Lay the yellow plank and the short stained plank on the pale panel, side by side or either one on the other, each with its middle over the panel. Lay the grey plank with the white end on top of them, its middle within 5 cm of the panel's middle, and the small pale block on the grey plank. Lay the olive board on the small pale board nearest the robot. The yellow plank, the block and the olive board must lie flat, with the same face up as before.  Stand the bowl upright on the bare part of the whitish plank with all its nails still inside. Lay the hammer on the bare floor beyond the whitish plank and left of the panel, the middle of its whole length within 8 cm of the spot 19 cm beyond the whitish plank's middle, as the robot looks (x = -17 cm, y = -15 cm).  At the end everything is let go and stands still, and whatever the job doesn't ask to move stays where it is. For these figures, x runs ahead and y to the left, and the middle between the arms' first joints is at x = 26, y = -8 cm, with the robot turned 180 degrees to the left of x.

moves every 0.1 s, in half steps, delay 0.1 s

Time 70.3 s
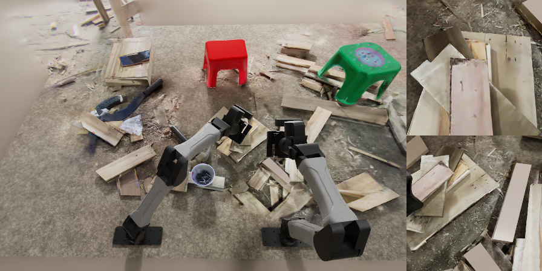C556 R574705364499577563600503498074 L536731399548574547572497431067

L449392456510498491500
L445402451509496494500
L445414451507496494500
L457430464507496494500
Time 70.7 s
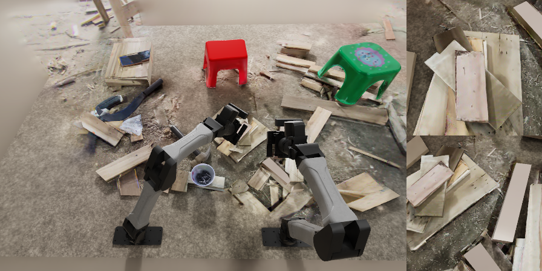C556 R574705364499577563600503498074 L529721392550572548572497430067

L460436469507496494500
L461442471507496496500
L460444469505496496500
L463444473507496496500
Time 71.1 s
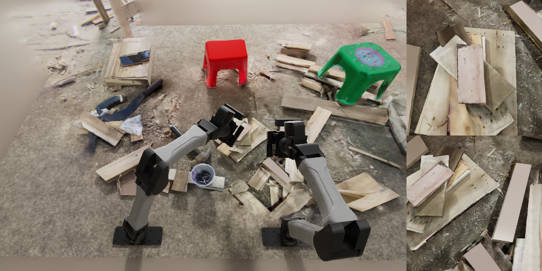C556 R574705364499577563600503498074 L525716387550572548572497430067

L467446478507496496500
L469452479505496496500
L472456481505496496500
L469460479505496496500
